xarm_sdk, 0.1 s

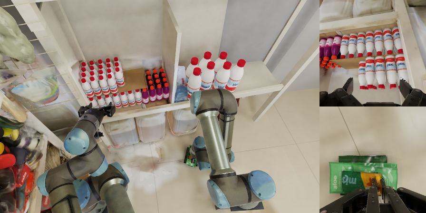R 299 -218 88, 0 0 -100, -95 30 0, 9. L 372 300 744, 85 -1 -52, 3 100 1, 87. Camera -131 47 1477, 54 -3 -84, -5 -100 0
right.set_servo_cartesian([299.1, -218.0, 88.1, -179.9, 0.0, -107.3])
right.set_gripper_position(87)
left.set_servo_cartesian([372.4, 299.5, 744.2, 178.5, 58.5, 177.2])
left.set_gripper_position(847)

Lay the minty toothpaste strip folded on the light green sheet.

right.set_servo_cartesian([298.1, -217.8, 89.9, -180.2, 0.0, -107.3])
right.set_gripper_position(338)
